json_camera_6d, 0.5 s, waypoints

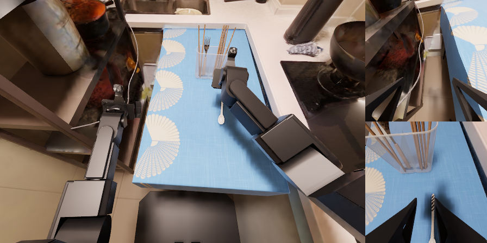R 165 -165 606, 6 -17 98, 99 14 -4, 37. L -247 -80 640, -9 -47 88, 99 6 13, 99. Base. Camera 540, 0 -50 -86
{"right": {"position": [0.165, -0.165, 0.606], "rotation": [0.133, -0.975, -0.180, 0.989, 0.142, -0.038], "gripper": 0.037}, "left": {"position": [-0.247, -0.080, 0.640], "rotation": [0.111, -0.880, -0.462, 0.990, 0.057, 0.129], "gripper": 0.099}, "base": [0.000, 0.000, 0.000]}

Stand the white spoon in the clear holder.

{"right": {"position": [0.192, -0.150, 0.646], "rotation": [0.190, -0.973, 0.131, 0.979, 0.176, -0.106], "gripper": 0.038}, "left": {"position": [-0.248, -0.080, 0.640], "rotation": [0.110, -0.880, -0.461, 0.990, 0.056, 0.129], "gripper": 0.099}, "base": [0.000, 0.000, 0.000]}
